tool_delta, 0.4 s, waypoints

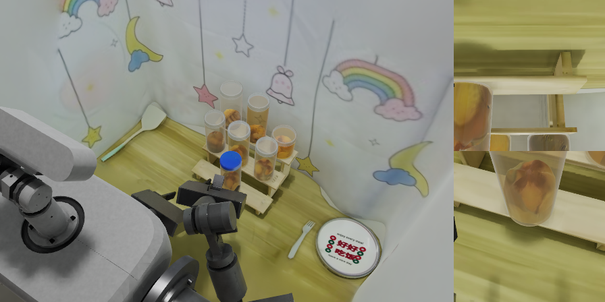R -21 985 564, 19 71 67, 96 0 -27, 79. L -149 1093 569, 39 70 59, -83 0 56, 79. Camera 1176, -1 82 57, 100 1 0

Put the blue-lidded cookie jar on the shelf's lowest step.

done
